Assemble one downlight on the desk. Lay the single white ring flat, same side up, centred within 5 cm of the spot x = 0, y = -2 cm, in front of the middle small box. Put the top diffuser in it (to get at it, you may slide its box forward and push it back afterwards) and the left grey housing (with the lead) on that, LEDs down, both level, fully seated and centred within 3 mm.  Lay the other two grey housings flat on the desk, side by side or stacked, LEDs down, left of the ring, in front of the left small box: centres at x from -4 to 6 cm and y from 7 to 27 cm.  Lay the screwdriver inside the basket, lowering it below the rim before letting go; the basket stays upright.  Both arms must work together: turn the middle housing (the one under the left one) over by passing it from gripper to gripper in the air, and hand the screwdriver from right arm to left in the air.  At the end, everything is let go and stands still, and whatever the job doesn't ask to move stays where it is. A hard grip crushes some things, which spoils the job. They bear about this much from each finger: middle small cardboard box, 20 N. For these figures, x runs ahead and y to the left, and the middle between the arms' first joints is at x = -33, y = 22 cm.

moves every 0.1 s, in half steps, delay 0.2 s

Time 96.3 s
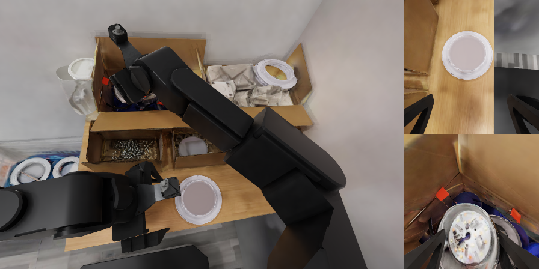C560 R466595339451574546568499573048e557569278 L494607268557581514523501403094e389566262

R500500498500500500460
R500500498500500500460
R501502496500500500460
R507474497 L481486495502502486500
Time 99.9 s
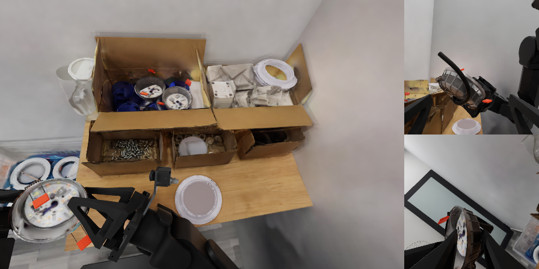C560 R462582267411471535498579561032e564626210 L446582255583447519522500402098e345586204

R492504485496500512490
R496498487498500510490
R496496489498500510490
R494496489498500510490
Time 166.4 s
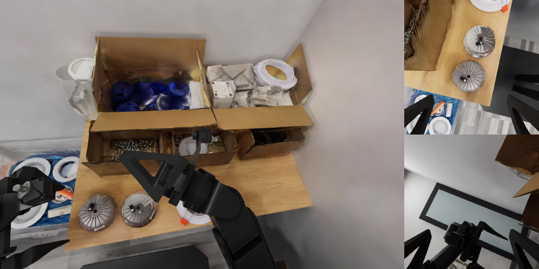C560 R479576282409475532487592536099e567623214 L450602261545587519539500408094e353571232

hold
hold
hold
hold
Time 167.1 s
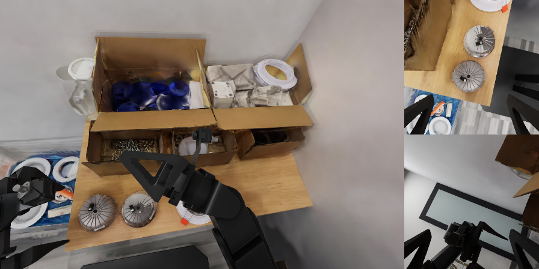C560 R479576282409475532487592536099e567623214 L450602261545587519539500408094e353571232

done
